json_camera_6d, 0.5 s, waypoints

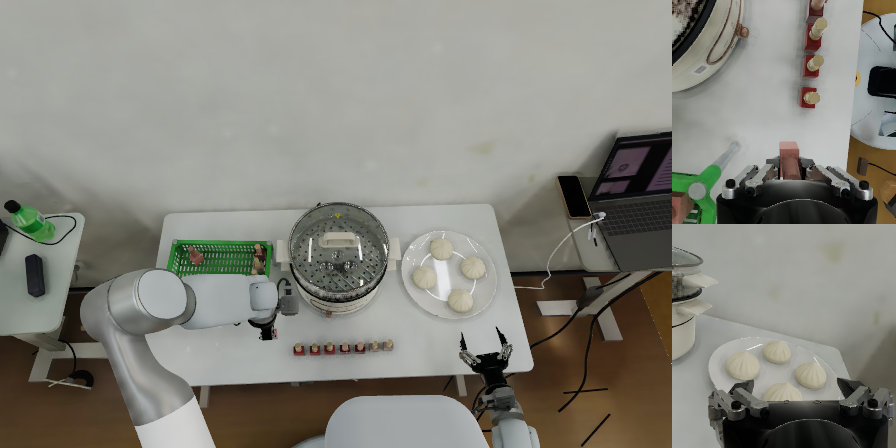R 395 294 1188, -2 -67 75, 97 -21 -16, 90. L -184 310 1226, -2 48 87, 10 87 -48, 21. Camera 1348, 1 -49 -87
{"right": {"position": [0.395, 0.294, 1.188], "rotation": [-0.260, -0.717, -0.647, 0.965, -0.206, -0.161], "gripper": 0.090}, "left": {"position": [-0.184, 0.310, 1.226], "rotation": [0.995, -0.076, 0.063, 0.097, 0.871, -0.481], "gripper": 0.021}}

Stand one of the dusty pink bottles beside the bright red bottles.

{"right": {"position": [0.395, 0.294, 1.188], "rotation": [-0.260, -0.717, -0.647, 0.965, -0.206, -0.161], "gripper": 0.090}, "left": {"position": [-0.159, 0.359, 1.261], "rotation": [0.997, -0.063, 0.055, 0.082, 0.866, -0.492], "gripper": 0.016}}
